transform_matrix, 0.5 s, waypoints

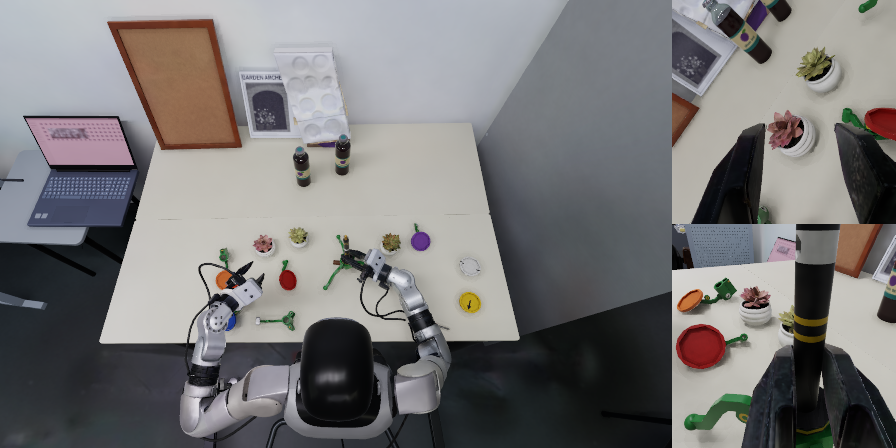R 345 -10 118, 45 89 -6, 89 -45 4, 15. L 277 229 158, 83 -42 -36, -55 -59 -59, 39. Camera -9 14 1030, 44 1 -90, 3 -100 1
right matrix: -0.012 0.893 0.450 0.345 0.074 -0.448 0.891 -0.010 0.997 0.044 -0.061 0.118; gripper: 0.015
left matrix: -0.039 -0.551 0.834 0.277 -0.690 -0.588 -0.421 0.229 0.723 -0.592 -0.357 0.158; gripper: 0.039

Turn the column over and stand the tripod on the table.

right matrix: 0.022 0.908 0.419 0.332 0.012 -0.419 0.908 0.002 1.000 -0.015 -0.020 0.115; gripper: 0.000
left matrix: -0.040 -0.551 0.833 0.277 -0.690 -0.588 -0.422 0.229 0.723 -0.592 -0.357 0.158; gripper: 0.040
